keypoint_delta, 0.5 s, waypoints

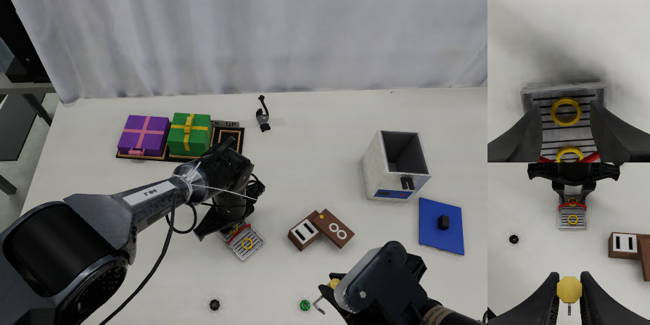R 119 440 96, -44 75 49, 75 1 66, 14. L -26 629 267, -1 100 -1, 75 2 66, 31. Camera 655, 0 83 56, 100 0 0

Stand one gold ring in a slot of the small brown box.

R500500500511500510489500491 L496508501499499499506501505
